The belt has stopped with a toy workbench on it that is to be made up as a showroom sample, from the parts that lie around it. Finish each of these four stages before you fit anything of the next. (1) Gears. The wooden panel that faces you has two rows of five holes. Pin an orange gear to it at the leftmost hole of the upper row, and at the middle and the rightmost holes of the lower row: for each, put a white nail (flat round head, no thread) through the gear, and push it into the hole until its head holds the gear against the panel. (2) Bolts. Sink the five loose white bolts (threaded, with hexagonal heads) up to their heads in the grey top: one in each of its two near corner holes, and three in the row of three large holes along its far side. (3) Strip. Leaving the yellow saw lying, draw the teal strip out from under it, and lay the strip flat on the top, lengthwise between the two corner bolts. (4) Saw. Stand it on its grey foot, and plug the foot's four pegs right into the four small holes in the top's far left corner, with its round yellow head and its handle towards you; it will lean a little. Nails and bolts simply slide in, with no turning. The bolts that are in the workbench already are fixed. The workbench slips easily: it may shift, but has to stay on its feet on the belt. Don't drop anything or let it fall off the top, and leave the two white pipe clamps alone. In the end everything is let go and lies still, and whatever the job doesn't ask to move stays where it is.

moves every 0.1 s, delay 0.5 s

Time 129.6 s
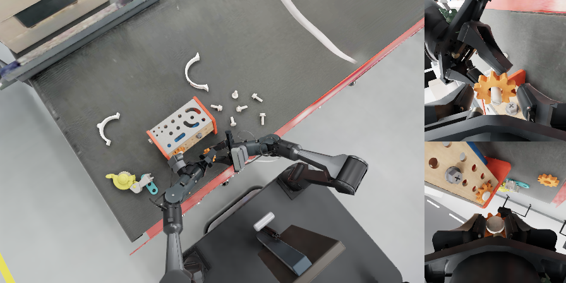C576 R501715289406532490524542413025 L500712288549550571454584473055

R501502506
R501502506
R501502505
R501502505
R501502505 L494493490
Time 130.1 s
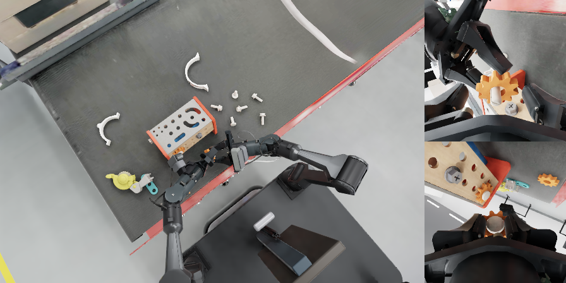C576 R501715289406532490524542413025 L500712288549550571454584472070

R501502506 L487487481
R501502506 L483488473500501503500
R501502504 L482494468500502506500
R516504507499508498490 L484508467499505511500
R530507510497515497490 L485518468498507515500
R528508510496515497490 L489518477498506512500
R531512514495518497490 L488522478498507514500
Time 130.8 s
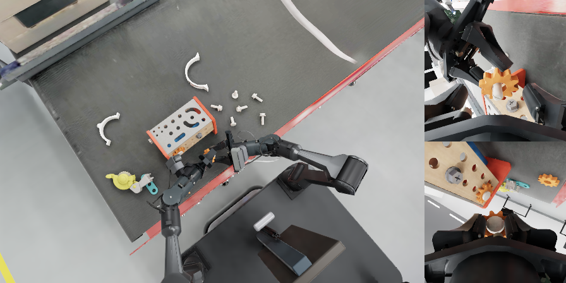C576 R501715289406532490524542413025 L498709286550550571453584473071

R534514517494521497490 L486526477498508517500
R539516520493524497490 L484530474498510520500
R539517522492525496490 L483532474498512521500
R536517523491524497490 L482532475497513521500
R534517523491524497490 L482532477497513521500
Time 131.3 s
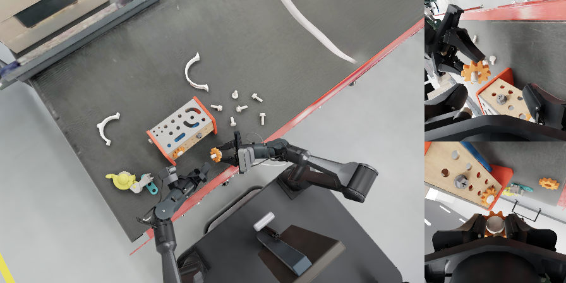C576 R509716290406533501514541410025 L492710274547557567440577477071

R531516522490523497490 L481531479496513520500
R530515522489522496490 L480530480496514520500
R526514520488521495490 L479529482496514519500
R523512518486520496490 L479530484495515519500
R518510516485519495490 L478530487495515519500
